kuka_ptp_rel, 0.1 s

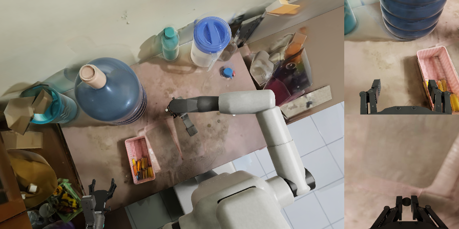R joints 89 4 -114 -71 -8 -32 63, 416 11 37, -1 0 -100, -17 99 0, 13. L joints 75 32 -84 -127 -53 33 -52, 259 438 255, 76 -29 -59, -37 -93 -1, 72. Camera 302 96 1226, 10 -4 -99, -40 -92 -1

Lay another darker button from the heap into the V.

R: PTP_REL {A1 0.04, A2 0.23, A3 -0.05, A4 -0.36, A5 0.11, A6 0.32, A7 0.07}
R: GRIP(5.4)
